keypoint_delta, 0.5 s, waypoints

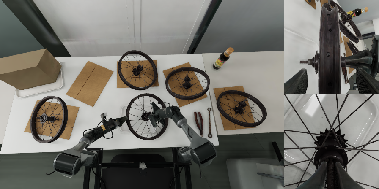R 82 1056 243, -43 90 11, -47 -32 82, 9. L -104 1034 216, 79 30 53, 42 -90 -12, 62. Camera 1193, 1 94 35, 100 -1 0

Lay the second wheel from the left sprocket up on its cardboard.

R500500500496497507505503492 L499470524453516556463482541
